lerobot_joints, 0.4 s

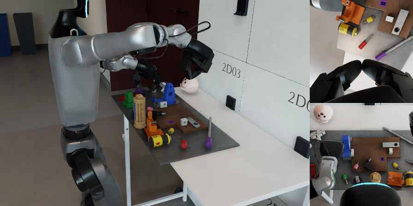R joints -99 -69 92 -14 8 49 35, 331 -163 221, -23 -7 -97, 94 26 -24, 0, tips -13 83 122, -12 91 121, -50 44 58. L joints -30 46 -54 -26 52 60 -33, 293 131 88, -3 -6 -100, 97 -24 -1, 38, tips 11 59 125, 12 106 131, 46 41 54. Camera -90 -920 514, 34 85 -40, 93 -37 1
{"right_j1.pos": -99.3, "right_j2.pos": -69.3, "right_j3.pos": 91.6, "right_j4.pos": -14.2, "right_j5.pos": 7.5, "right_j6.pos": 48.5, "right_j7.pos": 35.4, "right_grip.pos": 0, "right_thumb_x.pos": -12.8, "right_thumb_y.pos": 83.3, "right_thumb_z.pos": 121.7, "right_index_x.pos": -12.1, "right_index_y.pos": 91.1, "right_index_z.pos": 120.6, "right_middle_x.pos": -50.2, "right_middle_y.pos": 43.9, "right_middle_z.pos": 58.4, "left_j1.pos": -30.2, "left_j2.pos": 46.2, "left_j3.pos": -54.1, "left_j4.pos": -25.7, "left_j5.pos": 52.2, "left_j6.pos": 60.0, "left_j7.pos": -33.2, "left_grip.pos": 40, "left_thumb_x.pos": 10.9, "left_thumb_y.pos": 59.4, "left_thumb_z.pos": 124.5, "left_index_x.pos": 12.3, "left_index_y.pos": 105.6, "left_index_z.pos": 130.7, "left_middle_x.pos": 46.0, "left_middle_y.pos": 40.5, "left_middle_z.pos": 54.1}

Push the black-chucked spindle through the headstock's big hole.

{"right_j1.pos": -99.3, "right_j2.pos": -69.3, "right_j3.pos": 91.6, "right_j4.pos": -14.2, "right_j5.pos": 7.5, "right_j6.pos": 48.5, "right_j7.pos": 35.4, "right_grip.pos": 0, "right_thumb_x.pos": -12.7, "right_thumb_y.pos": 83.8, "right_thumb_z.pos": 121.3, "right_index_x.pos": -12.2, "right_index_y.pos": 91.6, "right_index_z.pos": 120.8, "right_middle_x.pos": -50.2, "right_middle_y.pos": 43.9, "right_middle_z.pos": 58.4, "left_j1.pos": -26.2, "left_j2.pos": 48.5, "left_j3.pos": -53.0, "left_j4.pos": -35.8, "left_j5.pos": 48.6, "left_j6.pos": 54.3, "left_j7.pos": -32.3, "left_grip.pos": 47, "left_thumb_x.pos": 10.9, "left_thumb_y.pos": 59.2, "left_thumb_z.pos": 124.5, "left_index_x.pos": 12.2, "left_index_y.pos": 105.2, "left_index_z.pos": 130.6, "left_middle_x.pos": 46.0, "left_middle_y.pos": 40.5, "left_middle_z.pos": 54.1}
